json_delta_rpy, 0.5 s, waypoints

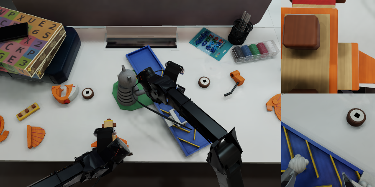R 465 -105 125, 57 -37 -73, -52 -85 3, 53. L 221 131 75, 47 1 -88, 8 -100 3, 31. Camera 5 1 938, 47 2 -88, 0 -100 -2

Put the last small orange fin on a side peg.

{"right": {"position": {"x": 2.2, "y": -3.6, "z": 5.5}, "rotation": {"roll": -0.6, "pitch": -1.3, "yaw": -0.9}}, "left": {"position": {"x": 8.3, "y": 9.8, "z": -1.4}, "rotation": {"roll": 2.9, "pitch": -3.0, "yaw": 2.0}, "grip": 0.00}}
